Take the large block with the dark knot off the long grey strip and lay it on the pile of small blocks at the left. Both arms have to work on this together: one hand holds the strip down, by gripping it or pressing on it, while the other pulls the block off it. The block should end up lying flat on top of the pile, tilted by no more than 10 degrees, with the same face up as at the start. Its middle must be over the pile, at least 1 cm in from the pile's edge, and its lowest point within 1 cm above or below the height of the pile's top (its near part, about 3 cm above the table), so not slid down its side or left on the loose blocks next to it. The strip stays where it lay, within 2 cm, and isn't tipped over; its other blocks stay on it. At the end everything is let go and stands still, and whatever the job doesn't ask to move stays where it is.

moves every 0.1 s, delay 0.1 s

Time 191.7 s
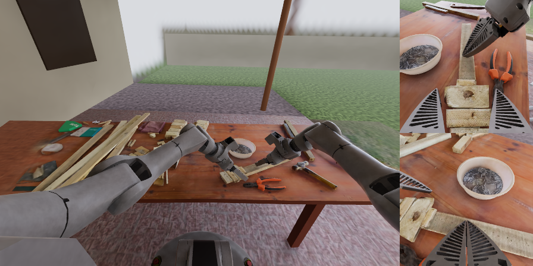C530 R578647417465582545579500561000e593574296 L552646404562574526539499408119e449562317 E500530

R500504499 L500504500
R500504499 L499504500
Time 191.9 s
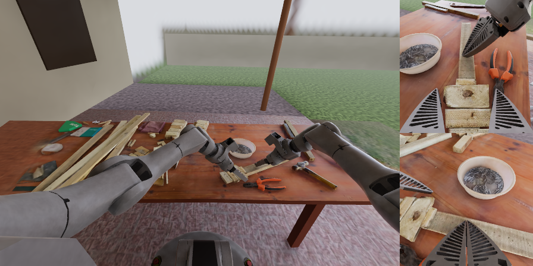C530 R578647417465582545579501561000e593574296 L552647404562574525539499408119e449563317 E500530

R501504499 L500502500
R501503499 L499502500
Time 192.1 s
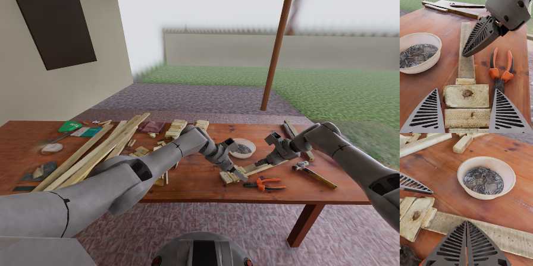C530 R578647418464582545579500562000e593574296 L552647404562574525539499408119e450563317 E500530

R501503498 L499501500500500500460
R501503498 L499501501500500500460
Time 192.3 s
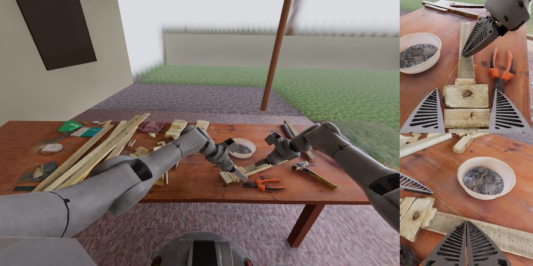C530 R578647418464582545579500562000e593574296 L552647404562574526539500408110e450563317 E500530

R501503498 L500501499499500500478
R501503498 L500501499499500500479
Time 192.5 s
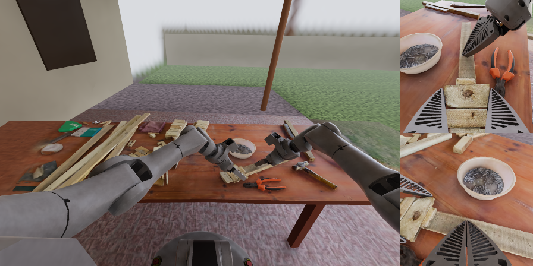C530 R578647418464582545579500562000e593574296 L552647404562574526539500408099e450562317 E500530

R501503498 L500501499499500500479
R501503498 L500501499500500500479
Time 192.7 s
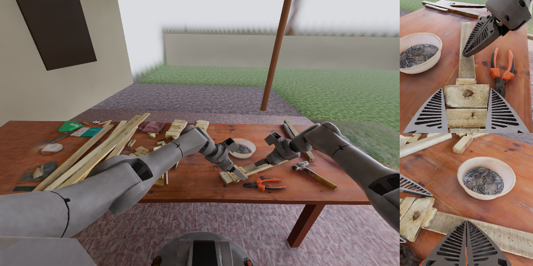C530 R578647418464582545579501561000e593574296 L552647404562574526539500408099e450562317 E500530

R501503498 L500500499
R501503498 L500498499
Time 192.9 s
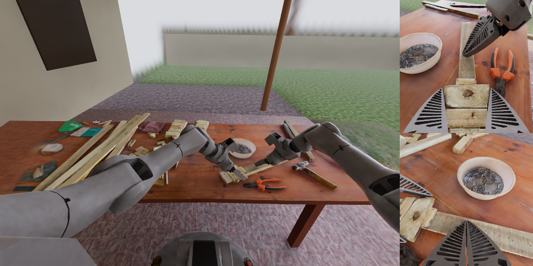C530 R578647418464582545579501561000e593574296 L552647404562574526539500408099e450562317 E500530

R501503498 L500496499
R501503498 L500494499
